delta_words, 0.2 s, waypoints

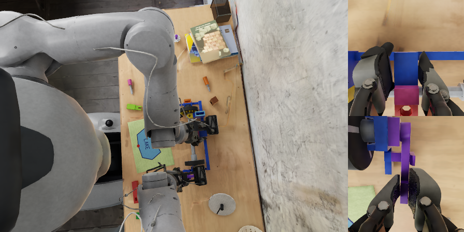R 39 895 -86, 39 92 7, 14 2 -99, 9. L 121 866 89, 65 76 6, 10 0 -99, 26. Camera 949, 0 98 19, 100 0 0

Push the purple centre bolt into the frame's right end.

R left 2 down 2 tipright 2 close 9 L left 1 down 1 near 1 tipaway 0 close 26
